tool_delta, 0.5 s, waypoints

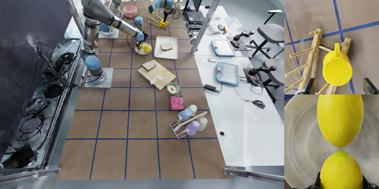R -27 976 1186, 0 100 0, -34 0 -94, 57. L 285 862 1561, 0 86 51, -21 50 -84, 78. Camera 1010, 0 87 49, 100 -1 0

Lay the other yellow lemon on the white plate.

R501501502499500500465 L500500500500501499501
